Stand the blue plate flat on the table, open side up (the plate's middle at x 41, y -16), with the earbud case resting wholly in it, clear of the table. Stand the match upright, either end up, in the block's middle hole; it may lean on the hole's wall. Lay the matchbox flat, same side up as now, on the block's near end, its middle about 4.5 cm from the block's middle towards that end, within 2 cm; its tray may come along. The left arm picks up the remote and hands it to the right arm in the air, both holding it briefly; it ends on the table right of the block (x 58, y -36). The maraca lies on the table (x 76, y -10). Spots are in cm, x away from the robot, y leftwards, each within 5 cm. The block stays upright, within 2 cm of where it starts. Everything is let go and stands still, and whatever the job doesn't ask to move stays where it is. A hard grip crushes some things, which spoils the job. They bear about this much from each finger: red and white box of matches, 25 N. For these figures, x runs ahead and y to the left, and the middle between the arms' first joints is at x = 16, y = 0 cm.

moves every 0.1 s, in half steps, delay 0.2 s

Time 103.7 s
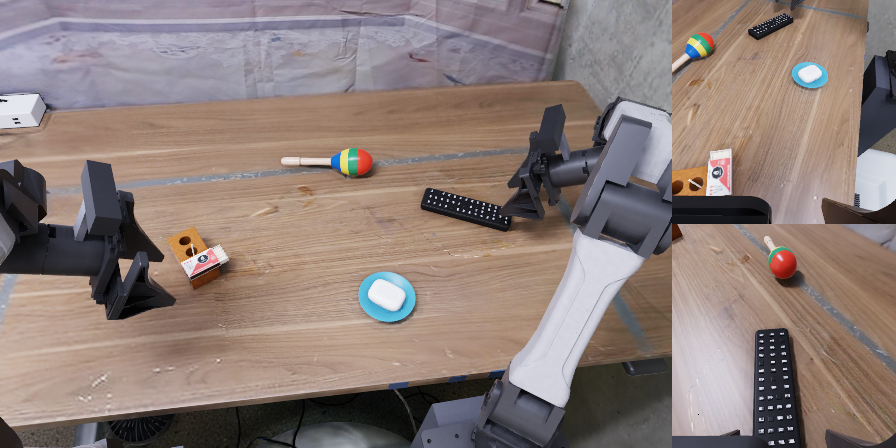C551 R581666397425558533541502591074 L445641335575557533542498409074

R514458488495506493500
R512464490497504493500
R510468489497502493500
R509472491497500493500
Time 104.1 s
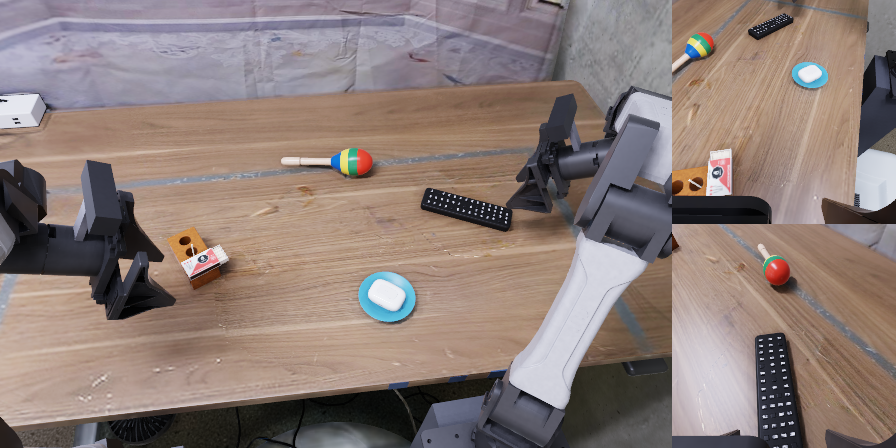C551 R582661396427558536546504589074 L445641335575557533542498409074

R509472491499500492500
R509474493499500492500
R509478493499500494500
R507484495
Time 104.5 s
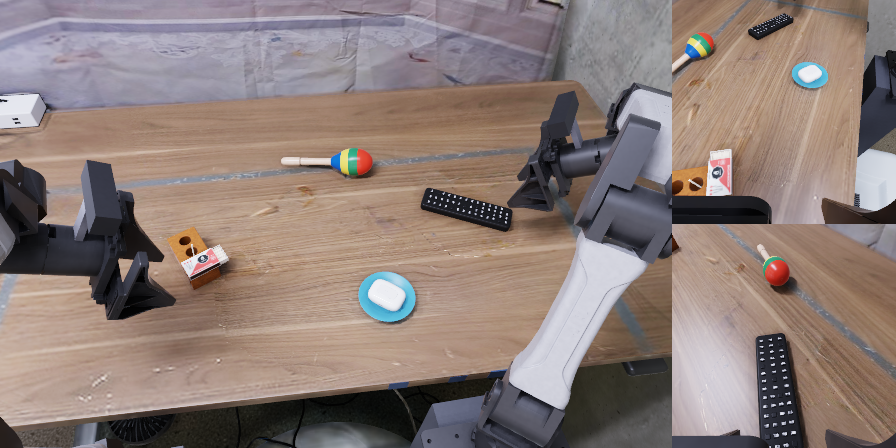C551 R583659396427559535546504588074 L445641335575557533542498409074

R505490497
hold
hold
hold
